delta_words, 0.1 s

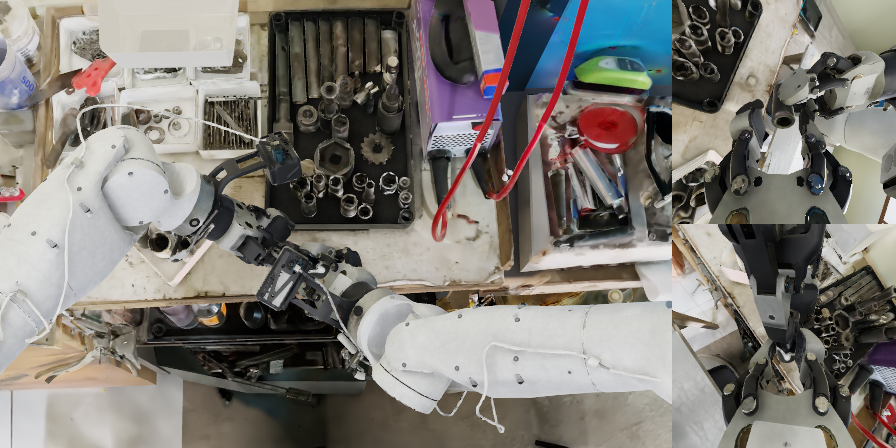R -39 1059 254, -56 60 57, 52 -29 81, 27. L -63 1039 264, 68 71 -17, 38 -54 -75, 44. Camera 1166, 0 96 28, 100 0 0

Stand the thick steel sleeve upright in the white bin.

R right 0 close 12 L right 1 down 2 near 1 close 29
